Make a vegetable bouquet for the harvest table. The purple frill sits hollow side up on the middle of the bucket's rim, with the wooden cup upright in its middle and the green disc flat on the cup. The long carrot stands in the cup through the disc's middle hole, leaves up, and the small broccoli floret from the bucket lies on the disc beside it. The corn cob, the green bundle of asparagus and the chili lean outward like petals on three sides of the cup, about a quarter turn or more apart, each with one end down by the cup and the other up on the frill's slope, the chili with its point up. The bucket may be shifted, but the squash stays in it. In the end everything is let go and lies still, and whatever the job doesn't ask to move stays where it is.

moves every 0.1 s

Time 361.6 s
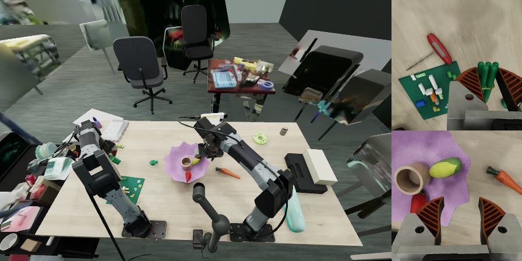C549 R517670354489596524598507517058 L386688365492599511545493589029

R531498520505492501506 L534467501505501507500
R525497515505493501500 L527469501505501507500
R523497515505492501508 L526468500505500507500
R524498516506492501508 L529470500505500507500
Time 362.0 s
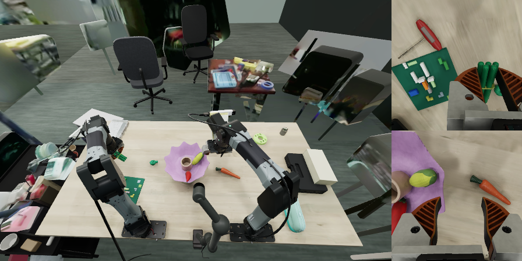C549 R528671361488596527598506519066 L396682367489598515549492587029

R529498520506492501500 L535470500505500507500
R523498514505493501500 L527473500505500507500
R522498514506492501508 L526473499506499507500
R523499516506492501508 L529474499505500507500
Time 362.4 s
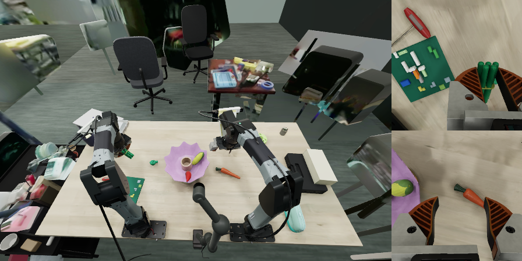C549 R538672368488595530598506521074 L408676368485597519552491585029

R528499519506492501500 L534472499505500507500
R521498515506493500500 L526474499506500507500
R519501515505492500508 L524473500507499507500
R522505517505492500508 L527472500507499508500
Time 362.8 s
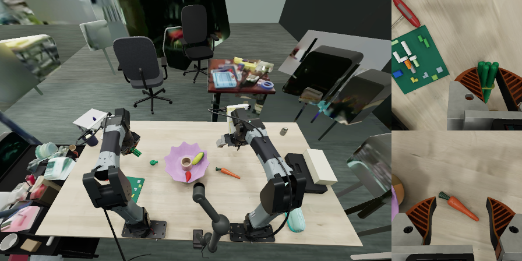C549 R548672374487593535597504523081 L419672369482596521555492583029

R526507521505492501500 L533471501507499508500
R521509516502493500500 L524472502508499507500
R518512517501492500508 L522470504510498507500
R519513521503492500508 L526466506511498507500
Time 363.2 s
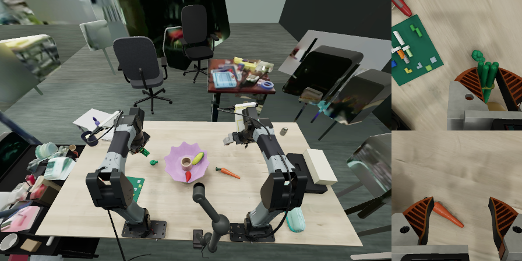C549 R558674379487592537597504525088 L431670369479595522558494581029

R524510526505493501500 L533463507512499508500
R519507519504494500500 L524466507511498506500
R518507519503493500508 L522470506511498506500
R520506524505492501508 L525473507510498506500
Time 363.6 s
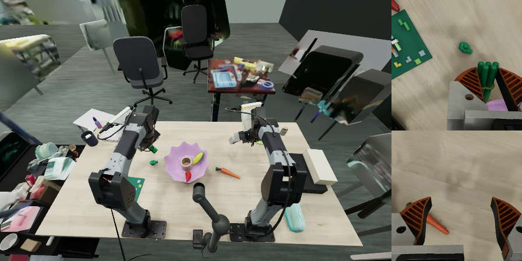C549 R566678384487591539597503526094 L441665370476593528560492579029

R525505530507492501500 L533475508510499507500
R519502525506493501500 L525478509509498506500
R517501525506493500508 L524484509509498506500
R519501528507493500508 L528486509509498506500
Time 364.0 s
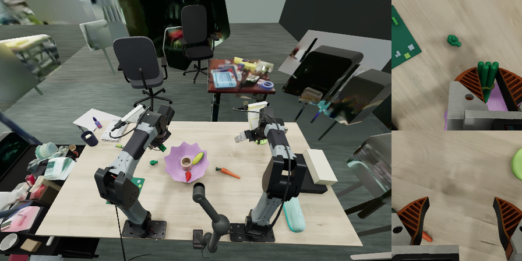C549 R576681390486590540596503528102 L453662371473590533563491577029

R524503532508493501500 L534486510509499506500
R520503525506494501500 L525487509509499505500
R519504525507493501500 L522494509509498505500
R520503528508493500500 L523500509510499505500
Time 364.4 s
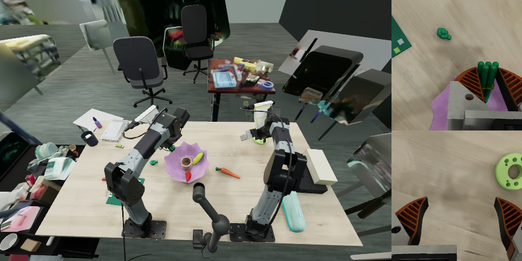C549 R586685397485588544595501530105 L465663372469587538566491575029

R523505532508492500500 L527507510509499506500
R519505524506494500500 L520507508507499505500
R519507525506494501500 L509514505505499506500
R520507527507493501500 L502517504506499505500
